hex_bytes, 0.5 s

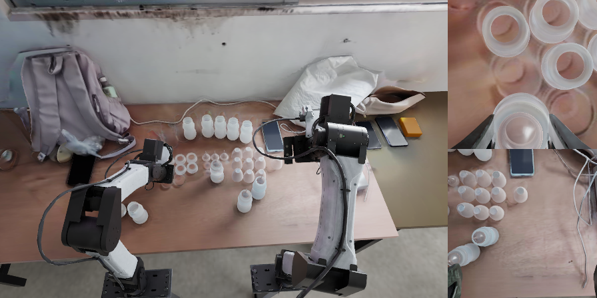R 216 608 393, 0 88 48, 100 -2 4, 98. L -229 887 475, 6 90 43, 99 0 -13, 38. Camera 933, -1 83 55, 100 1 0

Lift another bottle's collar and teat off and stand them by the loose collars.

8008008008008008000007DE7FB8587FD8017FEA9C
